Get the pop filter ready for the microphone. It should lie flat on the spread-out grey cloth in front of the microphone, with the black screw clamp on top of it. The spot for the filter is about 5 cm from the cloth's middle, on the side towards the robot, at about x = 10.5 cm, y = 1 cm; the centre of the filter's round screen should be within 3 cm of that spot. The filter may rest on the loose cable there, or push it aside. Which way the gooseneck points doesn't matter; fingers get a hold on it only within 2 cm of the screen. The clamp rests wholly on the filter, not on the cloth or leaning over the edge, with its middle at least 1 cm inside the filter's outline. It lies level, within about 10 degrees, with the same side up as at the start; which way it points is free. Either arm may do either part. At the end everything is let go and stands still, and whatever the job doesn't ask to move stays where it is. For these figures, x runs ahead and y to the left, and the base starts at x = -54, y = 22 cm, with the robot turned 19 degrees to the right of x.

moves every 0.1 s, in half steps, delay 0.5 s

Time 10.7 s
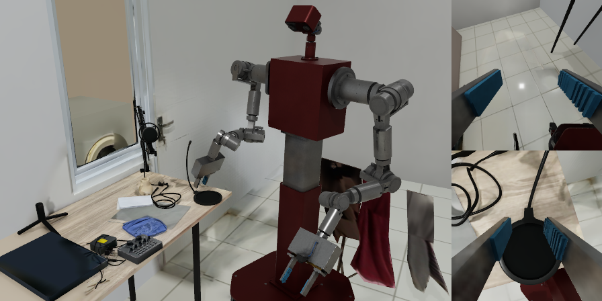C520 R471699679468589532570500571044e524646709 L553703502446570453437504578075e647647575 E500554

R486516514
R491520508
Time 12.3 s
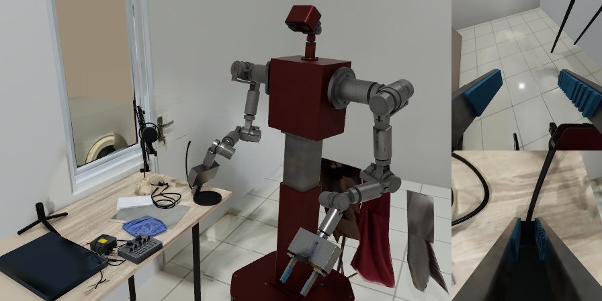C520 R465712685467589531569500573018e520646717 L553703502446570453437504578075e647647575 E500554

R500472500
R499472502
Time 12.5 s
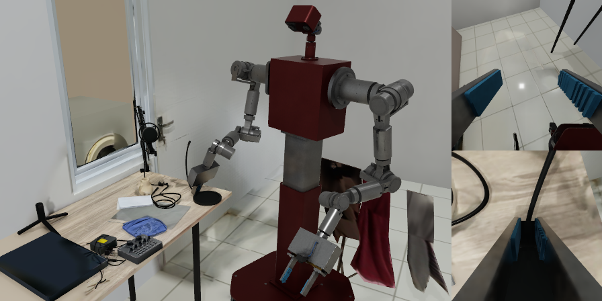C520 R465712685467589531569500573018e520646717 L553703502446570453437504578075e647647575 E500554

R499472502
R500472500
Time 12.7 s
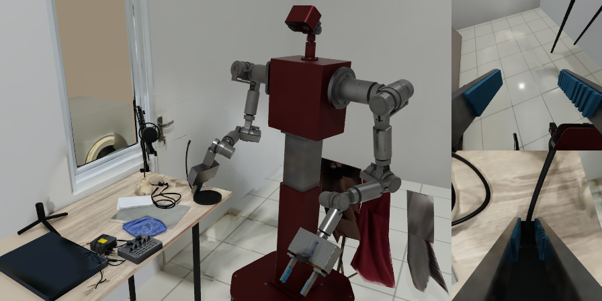C520 R465710685467589531569500573018e520646717 L553703502446570453437504578075e647647575 E500554

R500478500
R500490500
